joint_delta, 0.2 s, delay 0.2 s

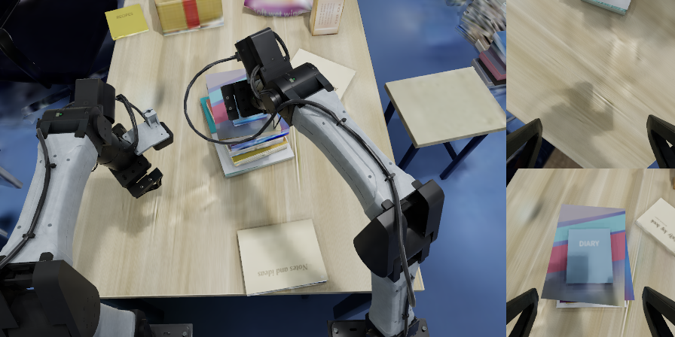R joints 32 114 117 -53 9 11, 460 2 243, 62 20 -76, 30 -95 -1, 97. L joints 3 90 83 -69 10 53, 329 239 176, 25 -16 -96, -77 -63 -9, 97. Camera -35 9 842, 47 0 -88, -2 -100 -1

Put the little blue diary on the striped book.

R501501497499502501501 L500500500500500500501
